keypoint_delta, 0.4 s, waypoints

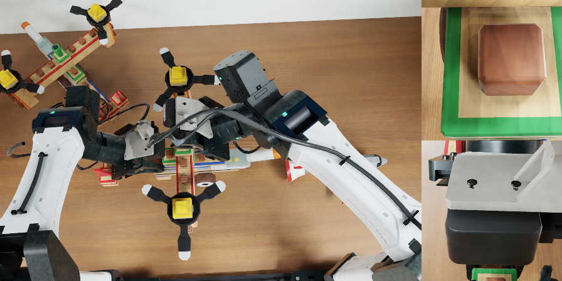R -64 596 234, -81 59 -4, -6 -2 100, 18. L -121 712 230, 71 71 3, 7 -2 -100, 32. Camera 893, -1 93 36, 100 1 0

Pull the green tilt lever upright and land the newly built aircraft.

R499503501501501502502502493 L499499501500500532504498469
